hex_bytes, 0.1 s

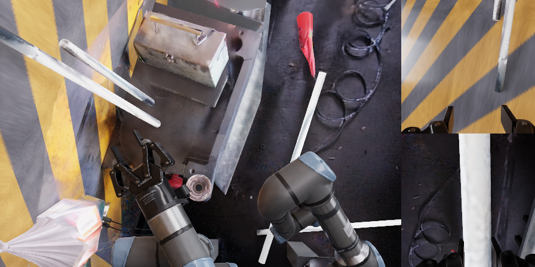R 176 1845 118, -2 95 31, -96 -11 27, 32. L -261 809 117, -51 3 86, -84 20 -50, 57. Camera 2526, -12 98 16, 99 13 0

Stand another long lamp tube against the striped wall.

7A38B47227D37C977FFEC800800800800800800578
